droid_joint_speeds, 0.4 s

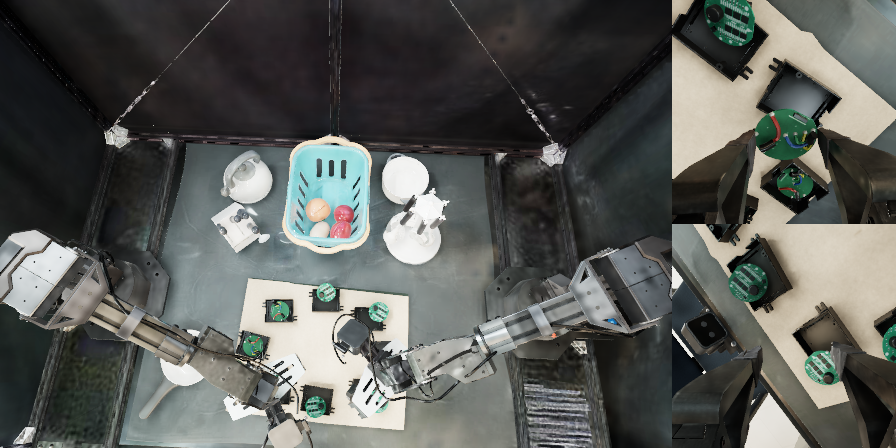R joints 23 3 26 -1 35 64, -173 -75 107, -18 39 -90, 73 -56 -39, 50. L joints -26 15 14 -1 57 31, -178 93 81, -6 -8 -99, -57 82 -3, 43. Camera -149 -20 959, 34 1 -94, 4 -100 1

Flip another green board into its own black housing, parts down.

[0.00, 0.01, -0.03, -0.02, 0.05, 0.05, 0.23, -0.06, 0.14, -0.16, 0.01, 0.20, -0.12, 0.50]
